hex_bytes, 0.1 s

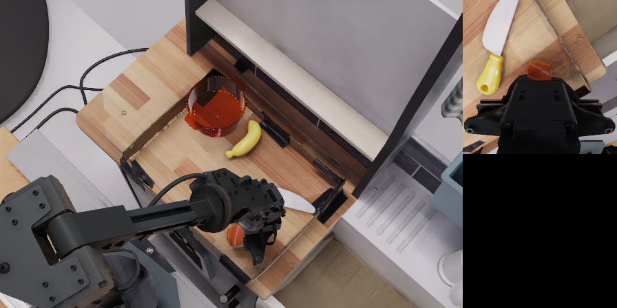R 25 832 198, 2 100 2, 17 2 -99, 26. Camera 869, 0 94 35, 100 0 0

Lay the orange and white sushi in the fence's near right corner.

800804823800800800BA8
